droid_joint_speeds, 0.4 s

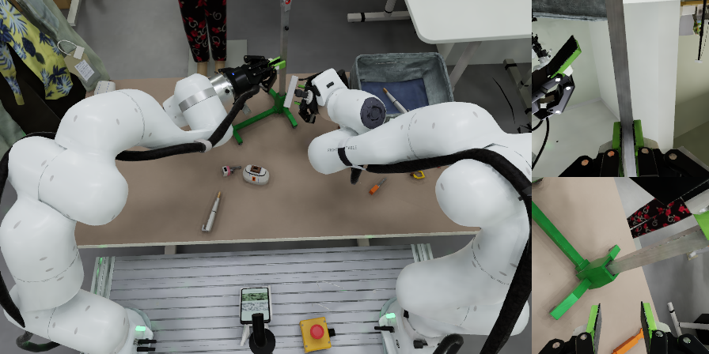R joints -14 11 41 -138 2 197 -61, 614 -130 134, 67 39 -63, 74 -27 62, 44. L joints -17 22 -10 -105 -134 133 -28, 655 -68 228, 48 -88 0, 88 48 -1, 13. Camera -140 -8 1093, 45 -1 -89, -4 -100 -1

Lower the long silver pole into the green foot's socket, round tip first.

[0.00, 0.00, 0.00, 0.00, 0.00, 0.00, 0.00, 0.50, 0.00, 0.03, 0.00, -0.01, -0.02, -0.03, 0.04, 1.00]
